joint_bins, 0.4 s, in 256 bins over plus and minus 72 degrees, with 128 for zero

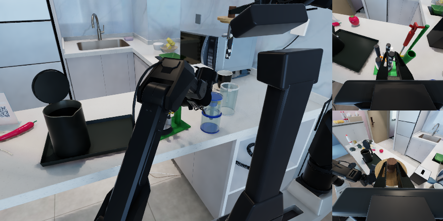R joints 10 89 -110 31 33 -8, 347 -172 472, 69 70 -18, 71 -71 0, 22. L joints -53 128 -93 5 62 -40, 418 21 160, 91 24 -35, 26 -96 2, 17. Camera -278 333 533, 80 -34 -49, -39 -92 0

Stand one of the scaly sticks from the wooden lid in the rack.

128 128 128 128 128 128 0 128 129 128 128 128 127 0
